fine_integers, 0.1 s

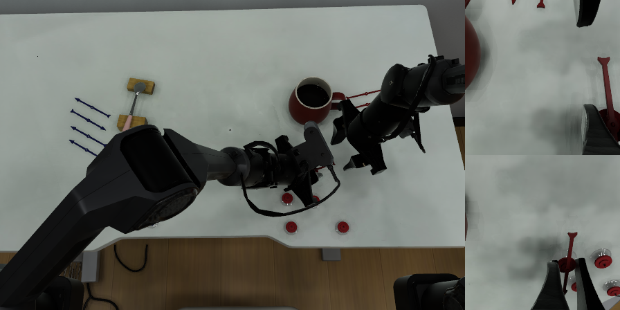R 284 -212 94, -9 20 -98, -94 -34 2, 51. L 268 -161 39, 23 -62 -75, -94 -34 0, 21. Camera -1 5 855, 35 0 -94, -2 -100 -1
28393,-21199,9443,-24605,17396,2896,5066,26844,-16063,3859,21436,-15010,8081,2142

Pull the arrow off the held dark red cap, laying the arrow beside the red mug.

28188,-21327,9219,-24587,17404,2745,5170,26640,-16912,4210,21042,-14976,8291,1076
